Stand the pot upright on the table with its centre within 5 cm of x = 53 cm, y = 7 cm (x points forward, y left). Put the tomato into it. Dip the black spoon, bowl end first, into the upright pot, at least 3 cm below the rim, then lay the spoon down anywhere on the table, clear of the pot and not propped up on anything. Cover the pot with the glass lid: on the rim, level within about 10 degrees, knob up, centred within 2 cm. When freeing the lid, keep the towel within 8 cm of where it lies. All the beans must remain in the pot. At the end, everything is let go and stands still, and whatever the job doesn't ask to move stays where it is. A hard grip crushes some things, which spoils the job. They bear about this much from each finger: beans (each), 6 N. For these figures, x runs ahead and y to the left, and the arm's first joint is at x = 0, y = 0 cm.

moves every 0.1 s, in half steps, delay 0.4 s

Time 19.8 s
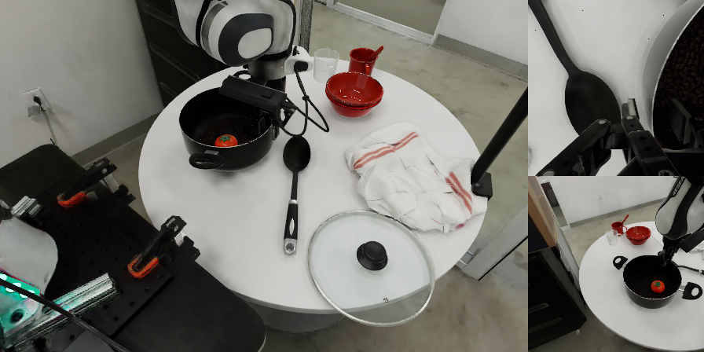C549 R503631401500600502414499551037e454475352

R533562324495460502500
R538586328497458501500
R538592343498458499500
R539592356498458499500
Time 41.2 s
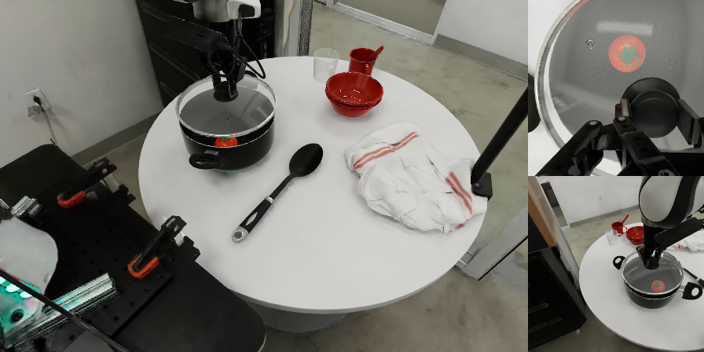C549 R478612415500600500421500561045e440461348

R498496499
R498496499
hold
hold
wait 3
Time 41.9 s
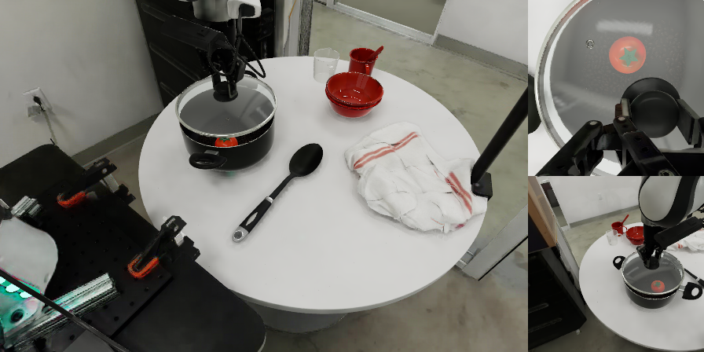C549 R478612415500600500421500561045e440461348

R495512496
R494526493
R494534493
R497540497
R499542502
R501544507
R504536510
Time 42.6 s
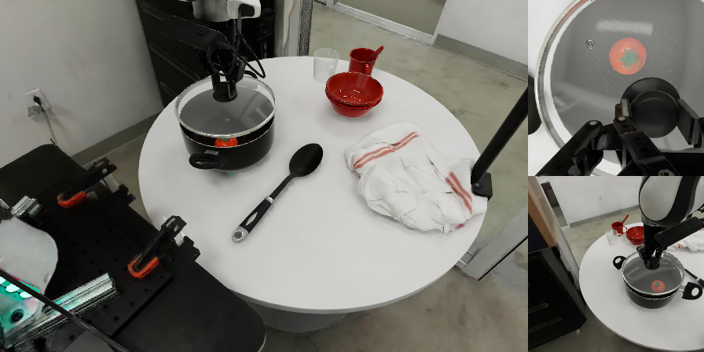C549 R477612414500600499421500561045e440461348

R504528512
R505520515
R507516516
R507516516
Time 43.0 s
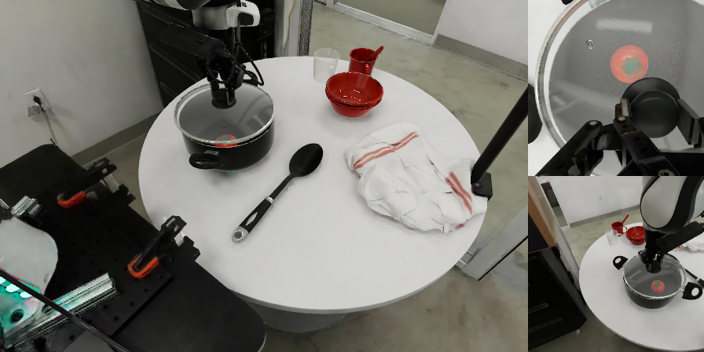C549 R476616412499600498421501561045e440462349

R507516516
R504516512
R503512510
R501508507
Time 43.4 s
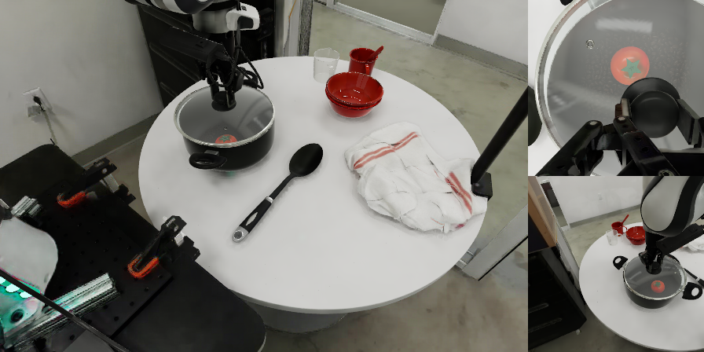C549 R476617412499600498421501561045e441463350

R500504504
hold
hold
hold
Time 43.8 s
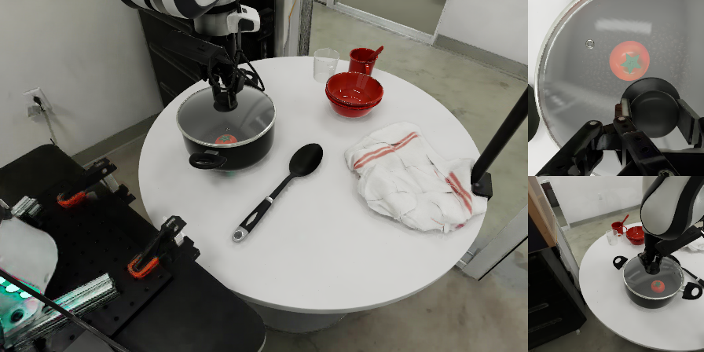C549 R477618413500600499421500561045e441464351

R498500499500500500521
R498500499500500500521
R499474497500500500540
R497448497499500502538
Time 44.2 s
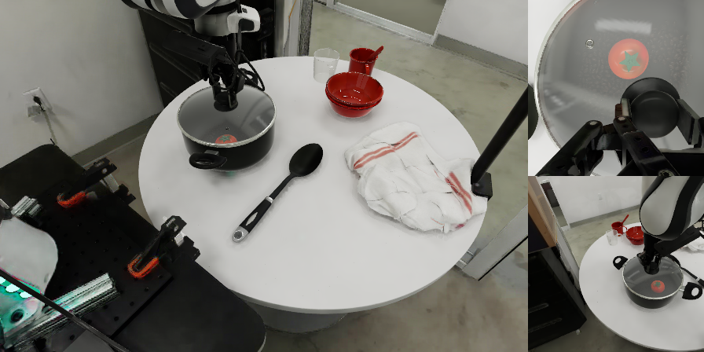C549 R477618414500600500421500561045e441465351

R491404485499500502529
R483366473497500503520
R475366462497500503511
R470378451
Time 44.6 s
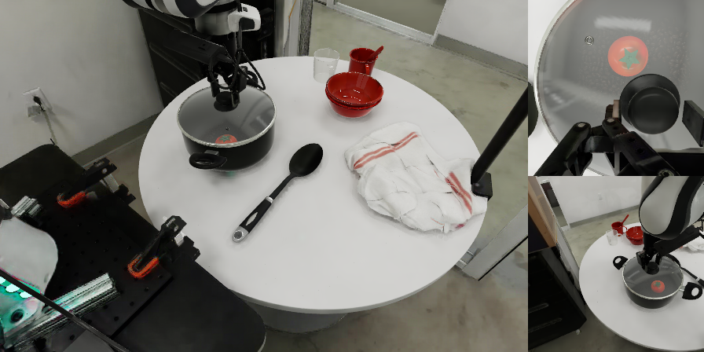C549 R478618415501600500421500561064e441464350

R471422449495500502500
R474460453493500501500
R478486459493500501500
R482498465493500501500
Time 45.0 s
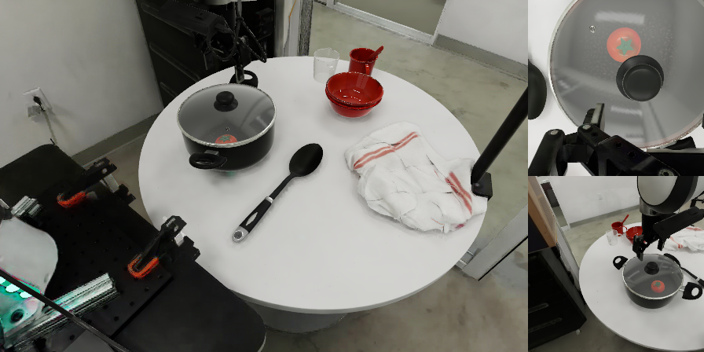C549 R478605417501600502421499561089e438457345

R484500470493500501500
R487498473493500501500
R489494478
R493492484
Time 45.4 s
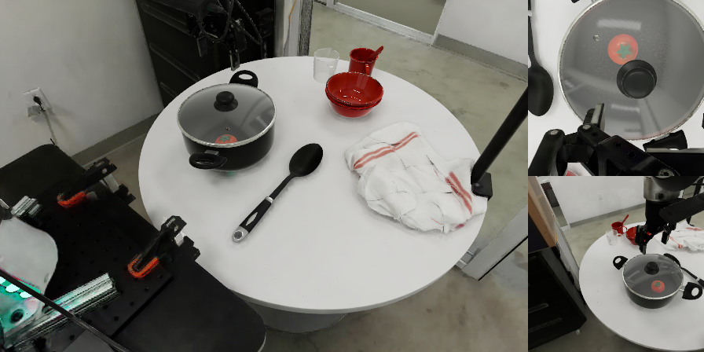C549 R477595415501600503421499561089e435451338

R497492490
R500496494
hold
hold
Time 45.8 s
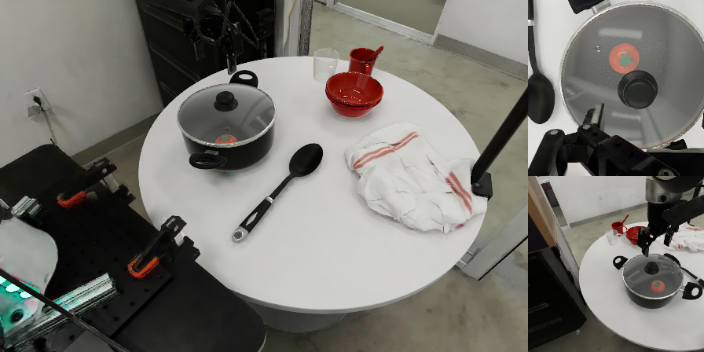C549 R475596412499600500421499561089e434451337

hold
R501502503
R501502503
R501502503
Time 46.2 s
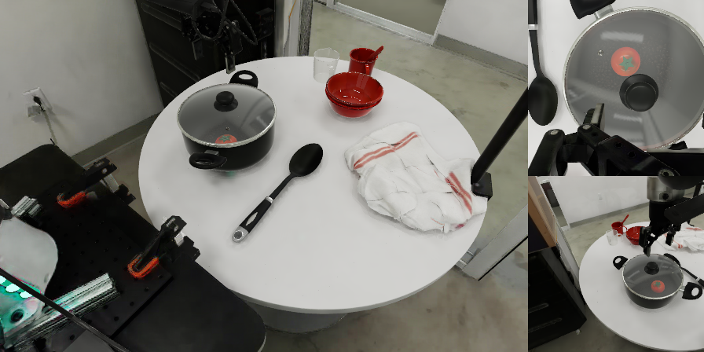C549 R475594410500600500421500561089e433450336

R501502503
R501502503
R501502503
R501502503
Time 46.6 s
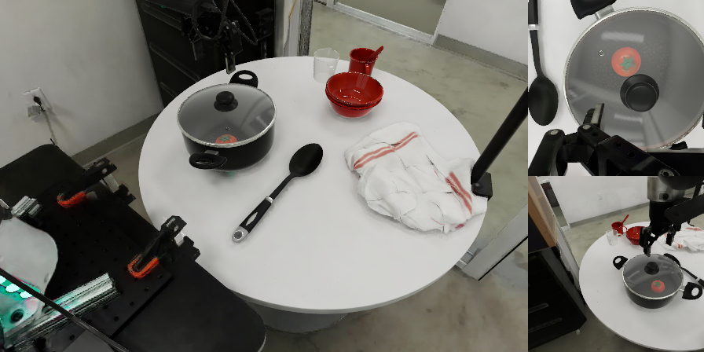C549 R475594410500600499421500561089e433450336

R501502503
R501502503
R501502503
R501502503
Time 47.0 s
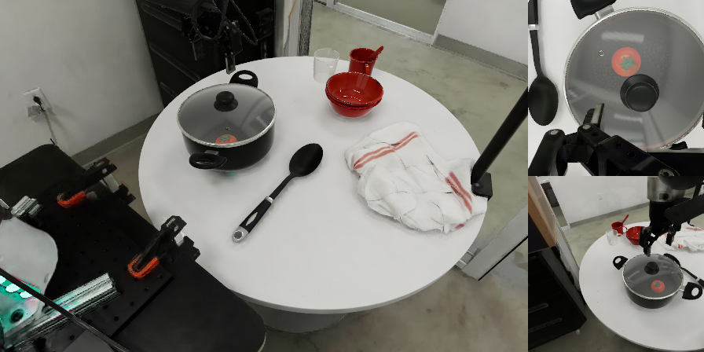C549 R475594410500600499421500561089e433450336

R501502503
R501502503
R501502503
R501502503
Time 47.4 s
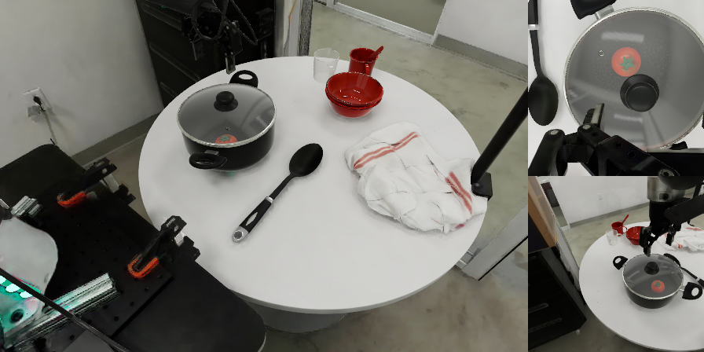C549 R475594410500600499421500561089e433450336

R501502503
R500502504
done
